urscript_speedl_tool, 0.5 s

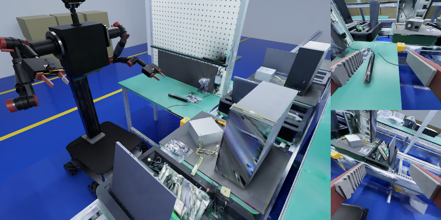R -493 365 756, 73 47 -50, -44 -23 -87, 70. L -37 625 1398, 76 36 -55, -59 1 -81, 70. Base. Camera 857, 0 56 83, 100 0 0

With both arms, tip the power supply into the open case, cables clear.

speedl(in_tool([0.001, 0.000, 0.000, 0.00, 0.00, 0.00]), a=5) # right
rq_move(0) # right
speedl(in_tool([0.028, 0.120, 0.028, -0.48, -0.13, 0.53]), a=5) # left
rq_move(0) # left
set_base([0.000, 0.000, 0.005])
